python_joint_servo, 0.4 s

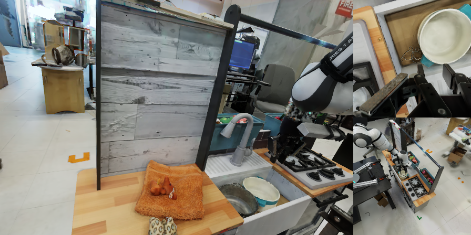R joints -8 52 -1 -106 5 158 -2, 604 -96 182, 1 2 -100, 20 98 2, 35. Camera 270 496 497, 84 -40 -37, -36 -92 16
arm.servo_j([-0.140, 0.910, -0.023, -1.844, 0.081, 2.754, -0.028])
arm.gripper.move(0.035)

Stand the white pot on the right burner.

arm.servo_j([-0.142, 0.977, -0.025, -1.794, -0.001, 2.729, -0.160])
arm.gripper.move(0.036)
